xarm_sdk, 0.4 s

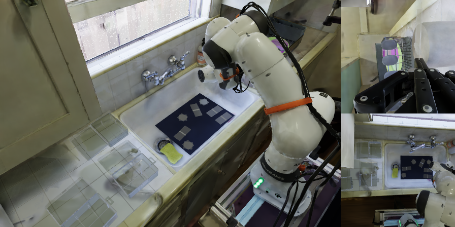R 455 -494 114, -22 -96 -19, 4 19 -98, 1. Camera -49 565 868, 51 -46 -73, -67 -74 0
arm.set_servo_cartesian([454.7, -494.1, 114.0, -101.2, 0.0, 167.1])
arm.set_gripper_position(11)

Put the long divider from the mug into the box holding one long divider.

arm.set_servo_cartesian([447.9, -448.7, 143.7, -104.2, -0.2, 166.5])
arm.set_gripper_position(0)
